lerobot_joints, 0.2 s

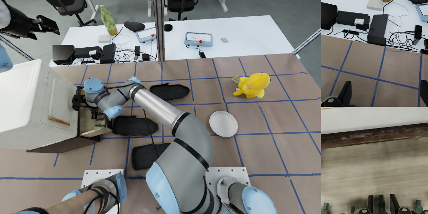R joints 136 -38 53 -123 -67 -50, 449 429 138, -7 48 -88, 99 16 0, 24. L joints -70 -88 -83 -57 86 4, 645 439 527, 66 16 -74, 23 -97 0, 88. Camera 181 -22 798, 41 4 -91, -2 -100 -5
{"right_j1.pos": 136.1, "right_j2.pos": -38.3, "right_j3.pos": 52.9, "right_j4.pos": -123.1, "right_j5.pos": -67.4, "right_j6.pos": -50.2, "right_grip.pos": 28, "left_j1.pos": -70.4, "left_j2.pos": -88.0, "left_j3.pos": -83.4, "left_j4.pos": -56.6, "left_j5.pos": 86.4, "left_j6.pos": 3.6, "left_grip.pos": 100}

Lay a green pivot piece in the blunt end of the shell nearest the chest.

{"right_j1.pos": 136.1, "right_j2.pos": -37.9, "right_j3.pos": 53.0, "right_j4.pos": -123.6, "right_j5.pos": -67.5, "right_j6.pos": -50.2, "right_grip.pos": 27, "left_j1.pos": -70.4, "left_j2.pos": -88.0, "left_j3.pos": -83.4, "left_j4.pos": -56.6, "left_j5.pos": 86.4, "left_j6.pos": 3.6, "left_grip.pos": 100}
